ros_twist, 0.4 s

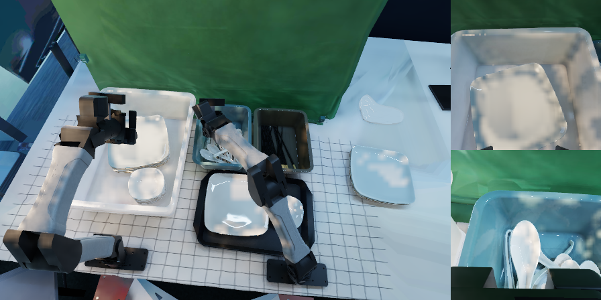R 497 23 80, 70 2 -72, 5 -100 3, 13. L 338 298 252, 72 0 -70, -2 -100 -1, 73. Camera -112 -47 966, 51 2 -86, 7 -100 3

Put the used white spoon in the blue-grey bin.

right_twist: {linear: {x: -0.001, y: -0.001, z: -0.001}, angular: {x: 0.00, y: 0.00, z: -0.01}}
right_gripper: {position: 0.028}
left_twist: {linear: {x: 0.000, y: 0.000, z: 0.000}, angular: {x: 0.00, y: 0.00, z: 0.00}}
left_gripper: {position: 0.073}
